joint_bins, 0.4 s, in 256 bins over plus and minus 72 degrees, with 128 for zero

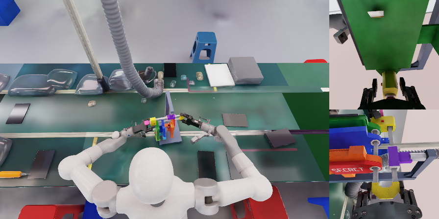R joints 32 72 -43 -97 -23 -42 -10, 478 -167 267, 48 88 0, -1 0 100, 54. L joints -66 46 99 -82 86 44 52, 448 28 250, 16 -91 38, 98 18 2, 47. Camera -97 -16 1244, 55 -3 -84, -4 -100 2

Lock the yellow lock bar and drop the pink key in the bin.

128 128 128 128 128 128 128 46 125 134 128 123 129 123 128 174
